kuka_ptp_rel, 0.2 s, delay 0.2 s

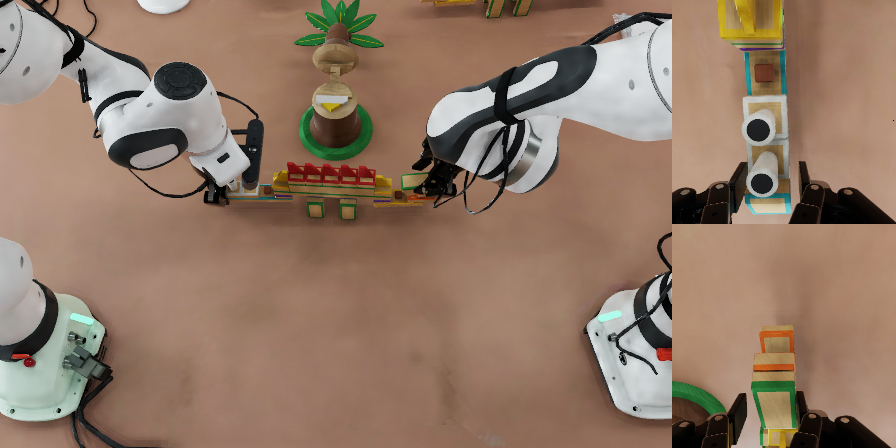R joints 33 3 28 -152 76 172 77, 262 -142 109, 4 41 -91, -100 0 -4, 46. L joints -7 8 -38 -155 22 159 28, 268 231 55, 0 2 -100, -100 5 0, 46. Camera -236 -6 1048, 40 2 -92, 0 -100 -2

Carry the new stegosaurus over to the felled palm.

R: PTP_REL {A1 0.03, A2 0.02, A3 -0.08, A4 -0.01, A5 -0.20, A6 -0.06, A7 0.15}
R: GRIP(45.7)
L: PTP_REL {A1 -0.25, A2 0.05, A3 0.33, A4 0.05, A5 0.01, A6 0.00, A7 0.03}
L: GRIP(45.8)
